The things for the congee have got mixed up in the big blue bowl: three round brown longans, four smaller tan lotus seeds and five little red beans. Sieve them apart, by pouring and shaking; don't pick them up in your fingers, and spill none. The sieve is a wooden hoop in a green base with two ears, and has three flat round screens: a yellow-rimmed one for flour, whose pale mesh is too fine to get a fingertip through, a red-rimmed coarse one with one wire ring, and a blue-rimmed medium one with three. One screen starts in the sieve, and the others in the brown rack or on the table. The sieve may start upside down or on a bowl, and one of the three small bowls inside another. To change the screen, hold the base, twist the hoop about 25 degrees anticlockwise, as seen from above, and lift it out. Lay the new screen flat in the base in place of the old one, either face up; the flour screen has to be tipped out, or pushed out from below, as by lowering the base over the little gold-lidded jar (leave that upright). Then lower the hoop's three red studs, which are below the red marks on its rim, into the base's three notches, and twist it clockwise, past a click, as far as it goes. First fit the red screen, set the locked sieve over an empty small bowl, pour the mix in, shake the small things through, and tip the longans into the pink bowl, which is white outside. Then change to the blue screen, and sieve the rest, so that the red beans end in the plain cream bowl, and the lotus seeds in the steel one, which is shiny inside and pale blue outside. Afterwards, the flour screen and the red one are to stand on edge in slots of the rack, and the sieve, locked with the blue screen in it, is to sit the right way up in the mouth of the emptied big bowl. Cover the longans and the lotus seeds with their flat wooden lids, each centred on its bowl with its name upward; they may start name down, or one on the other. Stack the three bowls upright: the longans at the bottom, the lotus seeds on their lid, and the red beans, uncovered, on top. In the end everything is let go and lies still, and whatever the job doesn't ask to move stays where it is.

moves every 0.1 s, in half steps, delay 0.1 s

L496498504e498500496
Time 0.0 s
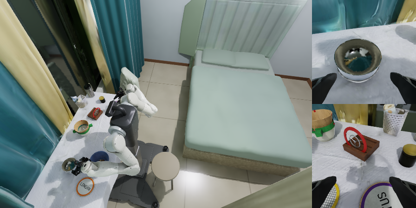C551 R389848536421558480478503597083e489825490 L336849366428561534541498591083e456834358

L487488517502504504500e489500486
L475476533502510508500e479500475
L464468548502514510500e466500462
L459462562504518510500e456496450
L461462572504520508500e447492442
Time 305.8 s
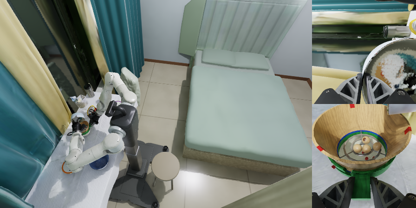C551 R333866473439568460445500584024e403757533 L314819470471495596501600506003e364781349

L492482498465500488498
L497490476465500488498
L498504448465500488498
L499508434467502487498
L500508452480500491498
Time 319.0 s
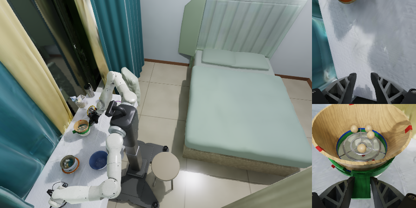C551 R334862473438568461446499584024e407757535 L323837306450585515579552468023e434777307

hold
hold
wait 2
R500490492498500498490
R501482484496500496490
R501476478
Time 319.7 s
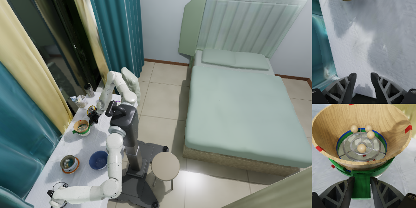C551 R334862472439568460446501584024e407757535 L323836306449585514579553468023e435777307

R501476480496498498490
R501476480
R501476482498500498490
R503476478496500496490
R501484486
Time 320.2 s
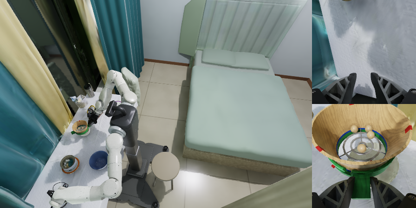C551 R334856467441568457445505584024e408755535 L323836306449585514579553468023e435777307

R501488484
R503492478496500496490
R503490470494498496490
R503492470496498496490
R507492470496498496490
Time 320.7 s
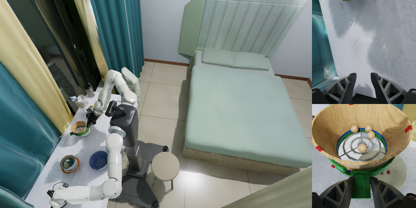C551 R334853462442568455446509583024e407754535 L323836306449585514579553468023e435777307

R507492470496498496490
R507492470496498494490
R507492470496498494490
R503494480
R505496480498498498490
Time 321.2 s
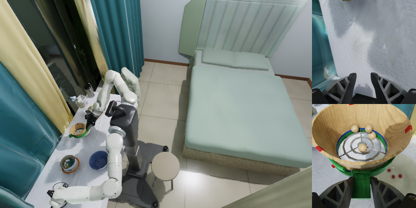C551 R335850455445568452445514582024e405753533 L323836306449585514579553468023e435777307

R505496474496498496490
R507492468494498496490
R505492470496498496490
R505492470496498496490
R505492470496498496490
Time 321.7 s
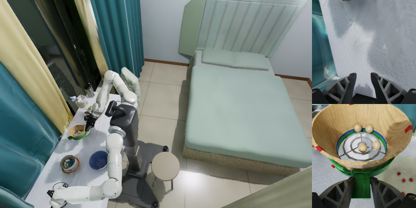C551 R336848449447567449445519581024e403753532 L323836306449585514579553468023e435777307

R507492470496498494490
R507492470496498494490
R505496480e496508500
R505496480496498498490e496508500
R505494476496498496490
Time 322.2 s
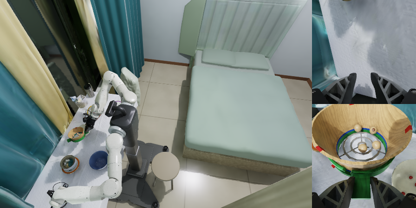C551 R337846442449567446445523580024e401754530 L323836306449585514579553468023e435777307

R505490470496498496490
R505492470496498496490
R505492472496498496490
R505492470494498496490
R505492470494498496490
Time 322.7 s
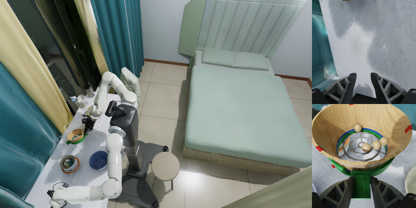C551 R338844435452566442445528578024e398754528 L323836306449585514579553468023e435777307

R505492472496498496490
R501494482
R501494480498500496490
R503496476496500496490
R505492470496498496490
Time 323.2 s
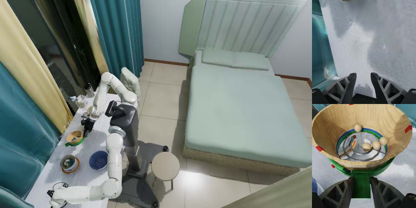C551 R339842430454565440445533577024e396754526 L323836306449585514579553468023e435777307

R505492472496498496490
R505490470496498496490
R505492470494498496490
R503492470494498496490
R503492472496500496490
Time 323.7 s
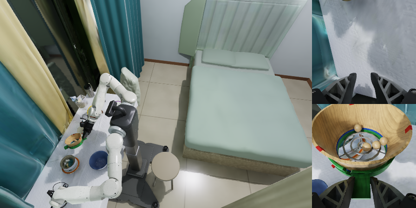C551 R340840422457564436446538575024e394755524 L323836306449585514579553468023e435777307

R501494480
R503494480496498498490
R503494476496498496490
R505492470494498496490
R505490470496498496490
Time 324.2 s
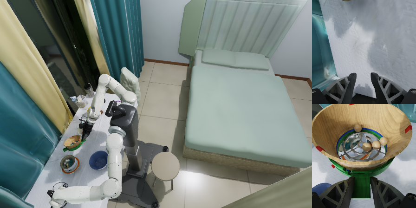C551 R340838417459562434446542573024e391755521 L323836306449585514579553468023e435777307

R505492470496498494490
R503490470496498496490e490512490
R503492470494498496490e490514492
R505492470494500496490
R503496480
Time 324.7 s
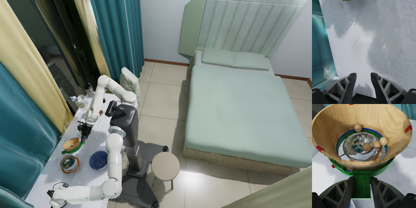C551 R341835410461561431447547571024e389757519 L323836306449585514579553468023e435777307

R503494480498498498490
R505494476496498496490
R505492470494498496490
R505492470494498496490
R505492470496498496490
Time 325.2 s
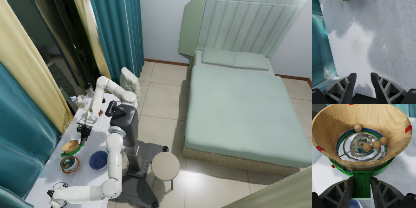C551 R342834404463559428448551568024e387758516 L323836306449585514579553468023e435777307

R505492468496498496490
R505492468496498496490
R503492470494500494490
R503494480
R503496480496498498490
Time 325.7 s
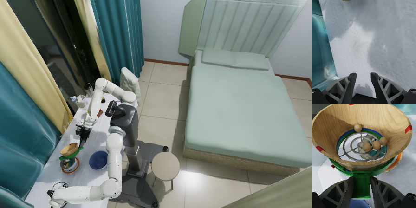C551 R343831397466557426449556566024e384759512 L323836306449585514579553468023e435777307

R503494474496498496490
R505494470496498496490
R505494468496498496490
R505496468494498496490
R505494470494500496490
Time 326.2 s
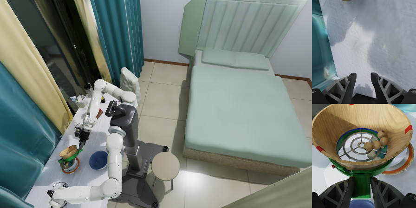C551 R344830390468555423450559563024e382761509 L323836306449585514579553468023e435777307

R505494470494500496490
R505494468494498496490
R503496478
R503500480498498496490
R505502474496498496490
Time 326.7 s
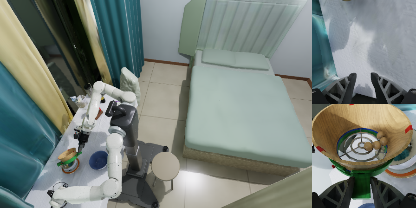C551 R344829384470553421452563560024e380763505 L323836306449585514579553468023e435777307

R507502468494498496490
R505504468494498494490
R505502468494498494490
R505504468496500496490
R507502468496500496490
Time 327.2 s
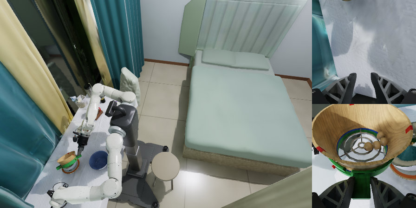C551 R345829377472550418453568557024e378766501 L323836306449585514579553468023e435777307

R505502470494498496490
R503502480
R503508486
R503512484498500498490
R503516484
